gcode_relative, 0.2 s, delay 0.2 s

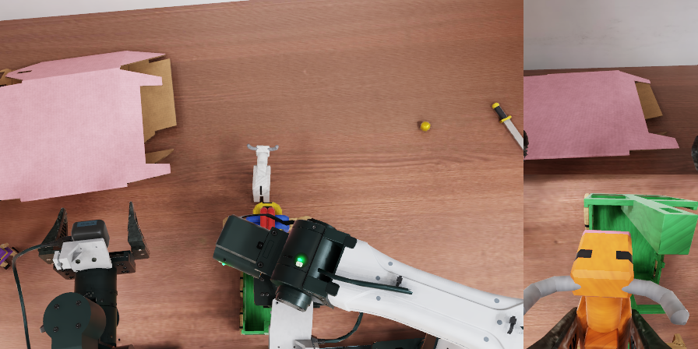R 118 -12 167, 0 6 -100, 6 100 6, 30. L 243 265 191, 99 6 -11, 5 -100 -7, 96. Camera 38 20 909, 33 -1 -94, -7 -100 -1

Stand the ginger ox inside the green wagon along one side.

T1 G91 G1 X-0.5 Y0.5 Z-10.2 A-2.1 B0.3 C0.0 S0.0
